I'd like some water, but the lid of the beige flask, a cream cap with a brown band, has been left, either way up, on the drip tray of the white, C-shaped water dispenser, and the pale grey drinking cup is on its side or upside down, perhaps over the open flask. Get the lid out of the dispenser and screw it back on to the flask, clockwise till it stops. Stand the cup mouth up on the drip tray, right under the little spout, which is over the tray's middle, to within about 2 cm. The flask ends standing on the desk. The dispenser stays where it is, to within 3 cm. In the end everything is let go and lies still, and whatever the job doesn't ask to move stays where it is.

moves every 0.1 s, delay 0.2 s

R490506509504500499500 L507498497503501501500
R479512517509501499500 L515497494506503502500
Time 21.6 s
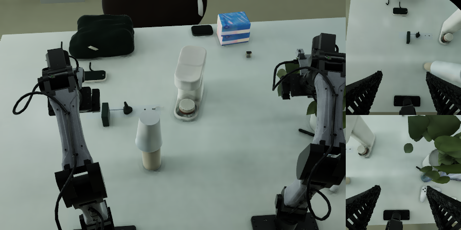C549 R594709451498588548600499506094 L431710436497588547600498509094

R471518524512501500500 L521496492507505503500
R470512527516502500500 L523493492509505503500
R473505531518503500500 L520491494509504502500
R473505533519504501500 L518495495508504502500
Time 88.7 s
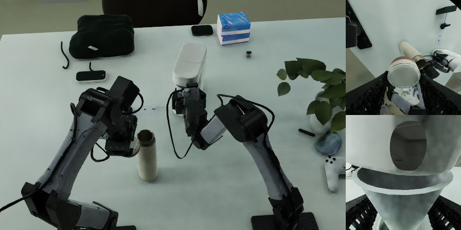C549 R512758507489497599599498511079 L470719409517595527509472595064

R496500499
R497500499
R496500499
R496500499
R496500499
R497500499
R497500499
R495508498
R494515498
R494518497
R497519497498500499500
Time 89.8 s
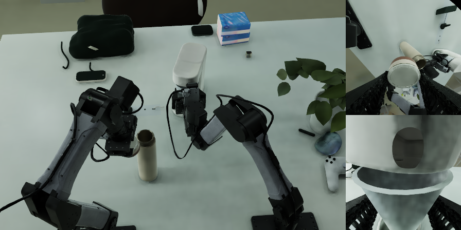C549 R511758507488496599599499512079 L470719409517595527509472595064

R499515498
R500515499
R500517498
R501518498497501498500
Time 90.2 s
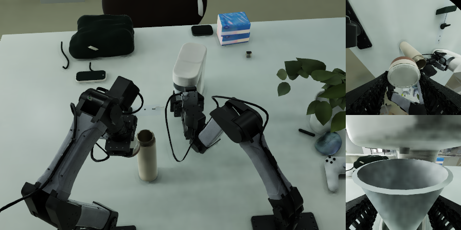C549 R510761507487494599599500513079 L470719409517595527509472595064

R501518498496501497500
R501513499496500497500
R502508499495500497500
R502508499495500497500
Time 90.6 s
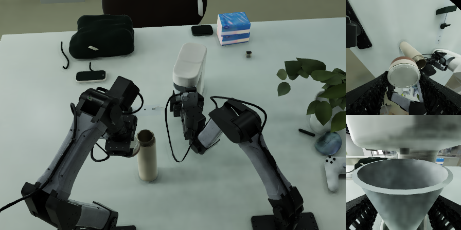C549 R510761507488492599599501513079 L470719409517595527509472595064

R503509499495500497500
R503509499495500497500
R503509499495500497500
R503509499495500497500
R503509499495500497500
R503509499495500497500
R503509499495500496500
R503509499495500496500
R503509499496501496500
R503509499496500497500
R503508499496500497500
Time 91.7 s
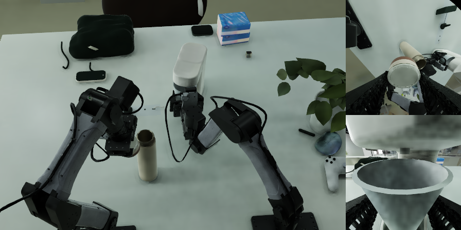C549 R510761507487493599599501513079 L470719409517595527509472595064

R503508499496500497500
R502506500497500497500
R500504500498500498500
R500504500498500498516
R500504500498500498516
R500503500498500498511
hold
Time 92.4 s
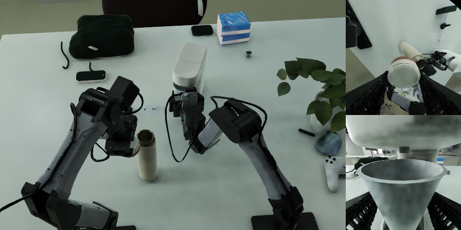C549 R510761507487493599599501513088 L470719409517595527509472595064

hold
hold
R502495491
R504493483501501500500
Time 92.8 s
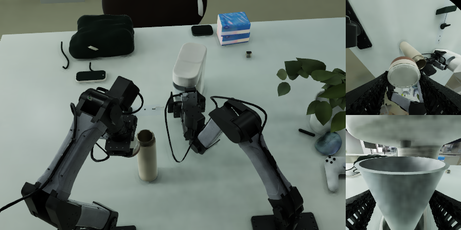C549 R510763507487495599599500513094 L470719409517595527509472595064

R505490475
R503482472504501501500
R504476468506502503500
R508473465507503504500
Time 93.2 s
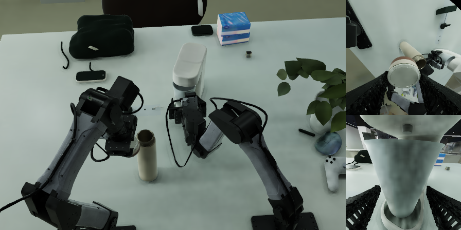C549 R510767500485501599599496515094 L470719409517595527509472595064

R510476461503504504500
R512478458498504504500
R510477470499504505500
R505479470498498504500
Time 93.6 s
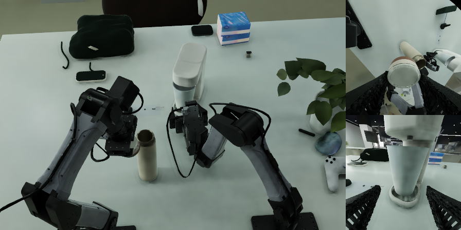C549 R511766489484502599599495516094 L470719409517595527509472595064

R501488468496493501500
R500496468494491498500
R495493464494487498500
R493493461494483498500
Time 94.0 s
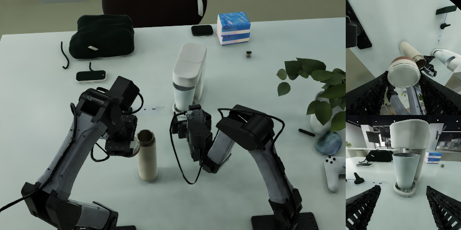C549 R512761479481505598598498519094 L470719409517595527509472595064

R495496463494484497500
R493496462494482497500
R492498459494480497500
R493500464495483497500
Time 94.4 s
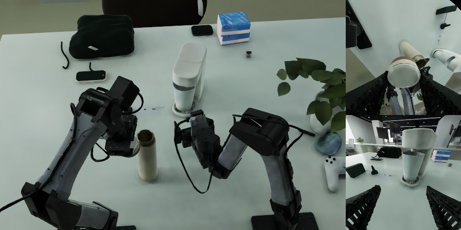C549 R512758467467512594594497533094 L470719409517595527509472595064

R492500461495481497500
R492500459495480496500
R494501464496482496500
R492500462497481496500
